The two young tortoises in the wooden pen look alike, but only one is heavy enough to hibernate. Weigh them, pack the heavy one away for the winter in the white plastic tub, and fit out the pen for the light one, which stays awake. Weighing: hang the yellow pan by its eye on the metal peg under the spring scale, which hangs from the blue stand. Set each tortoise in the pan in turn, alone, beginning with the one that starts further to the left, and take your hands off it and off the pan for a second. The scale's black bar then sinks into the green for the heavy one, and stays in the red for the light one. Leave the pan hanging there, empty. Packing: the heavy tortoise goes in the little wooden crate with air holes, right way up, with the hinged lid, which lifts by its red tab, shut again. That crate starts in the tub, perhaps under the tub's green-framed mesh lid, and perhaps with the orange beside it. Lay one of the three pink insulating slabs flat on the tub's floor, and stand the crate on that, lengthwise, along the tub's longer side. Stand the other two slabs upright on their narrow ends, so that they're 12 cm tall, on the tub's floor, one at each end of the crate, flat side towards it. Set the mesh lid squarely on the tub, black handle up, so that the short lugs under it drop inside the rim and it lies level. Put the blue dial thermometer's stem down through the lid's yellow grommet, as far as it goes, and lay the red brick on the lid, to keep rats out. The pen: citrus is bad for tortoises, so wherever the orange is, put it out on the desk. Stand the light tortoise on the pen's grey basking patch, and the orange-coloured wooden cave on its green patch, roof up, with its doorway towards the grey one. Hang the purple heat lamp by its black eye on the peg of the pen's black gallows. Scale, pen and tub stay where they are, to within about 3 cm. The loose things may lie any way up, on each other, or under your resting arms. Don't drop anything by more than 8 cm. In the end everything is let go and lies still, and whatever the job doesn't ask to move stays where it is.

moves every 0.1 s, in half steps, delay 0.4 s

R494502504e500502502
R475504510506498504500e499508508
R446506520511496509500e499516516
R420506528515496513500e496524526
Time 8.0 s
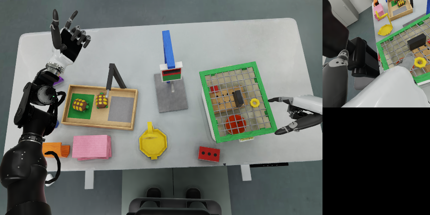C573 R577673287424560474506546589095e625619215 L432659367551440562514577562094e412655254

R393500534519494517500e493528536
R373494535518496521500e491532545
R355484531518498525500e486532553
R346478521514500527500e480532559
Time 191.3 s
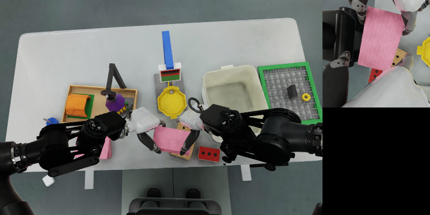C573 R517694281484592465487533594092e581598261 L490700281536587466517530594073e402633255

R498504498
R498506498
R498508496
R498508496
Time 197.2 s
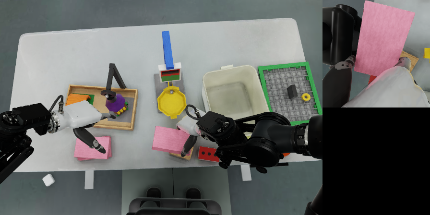C573 R516700279484593466488532594076e576599263 L450684281535587466516530594090e383617227

R522454502497526490490e484442475
R530424522503530490490
R542414529503534492490
R551424540506534496490e518434449
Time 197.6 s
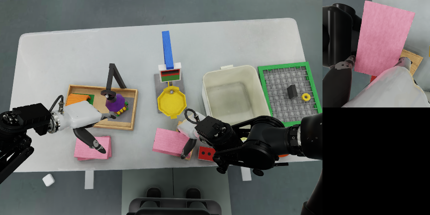C573 R517703276485592464497536593076e574597262 L450684281535587466516530594090e383617227

R555440542508532499490e512440449
R538460533508522499490
R526478522506514498490
R527490514504514498490
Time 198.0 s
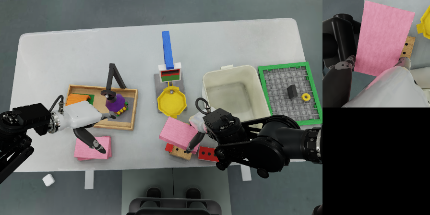C573 R526689280482593468521535591076e576587256 L450684281535587466516530594091e383617227

R527492516504514498490e481476481
R523492514502510498490e471472480
R515490515504508498490
R521494516504512498490
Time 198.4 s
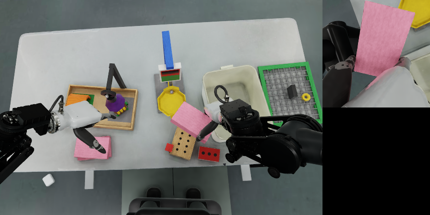C573 R532683286478594475533531589076e577580250 L450684281535587466516530594091e383617227

R527498514502514498490e485488491
R529498514502514498490e477486488
R519494515504510496490
R521498514502512496490
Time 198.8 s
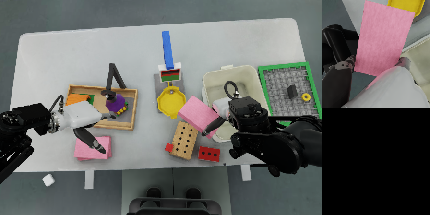C573 R537682288477595479541529586076e574577247 L450684281535587466516530594091e383617227

R525502514500516496490
R527504514500518496490e478496498
R529506514500516496490e472494498
R519502513500510496490
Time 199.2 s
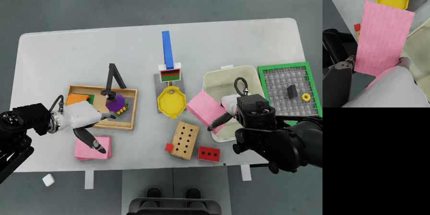C573 R541682291476595482550528582076e572575246 L450684281535587466516530594091e383617227

R519506511500512496490
R523512510498516496490
R527518510498518494490e469506510
R527518510498518494490e461504509
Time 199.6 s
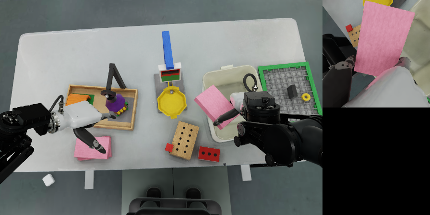C573 R546682294476596485559527576076e569575246 L450684281535587466516530594091e383617227

R514512507500508496490
R512514507500508496490
R516524503498512494490
R518530503498514494490e469518518
